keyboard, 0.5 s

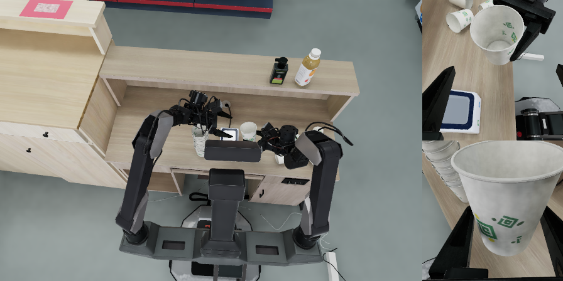R 180 953 511, -78 33 52, 59 12 80, 58. L 84 888 527, 93 34 -12, -5 -20 -98, 99. Camera 1158, 1 89 46, 100 -1 0

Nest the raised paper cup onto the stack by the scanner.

R> a3 r4 s4 i2 q1 x11 L> d16 f2 s3 k1 e2 j1
